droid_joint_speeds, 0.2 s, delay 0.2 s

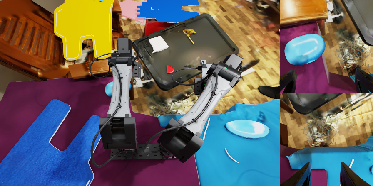R joints -41 78 84 -77 -14 -37, 237 -243 242, 39 -2 -92, -3 -100 1, 41. L joints -1 84 83 -61 0 1, 352 88 229, 47 -1 -88, -3 -100 0, 78. Camera -104 29 838, 48 1 -88, -2 -100 -2

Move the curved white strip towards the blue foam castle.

[-0.48, 0.11, -0.19, 0.10, -0.08, -0.49, 0.59, -0.24, 0.32, -0.02, 0.35, -0.13, -0.19, 0.21]
